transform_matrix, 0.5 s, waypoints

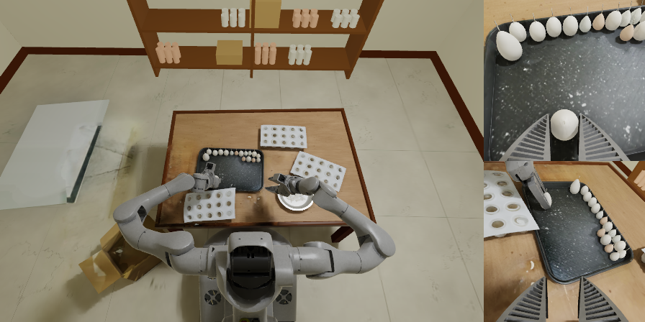R 438 -117 152, 42 49 -77, 89 -40 23, 43. L 531 181 33, 49 -11 -87, -23 -97 0, 38. Camera -145 17 1382, 51 1 -86, -1 -100 -1
right matrix: 0.195 0.889 0.415 0.438 0.775 -0.399 0.490 -0.117 0.601 0.227 -0.766 0.152; gripper: 0.043
left matrix: 0.843 -0.233 0.486 0.531 -0.203 -0.973 -0.114 0.181 0.499 -0.002 -0.867 0.033; gripper: 0.038

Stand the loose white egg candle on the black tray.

right matrix: 0.235 0.914 0.332 0.435 0.841 -0.362 0.402 -0.098 0.488 0.185 -0.853 0.139; gripper: 0.016
left matrix: 0.842 -0.234 0.485 0.530 -0.204 -0.972 -0.115 0.181 0.499 -0.002 -0.867 0.032; gripper: 0.054
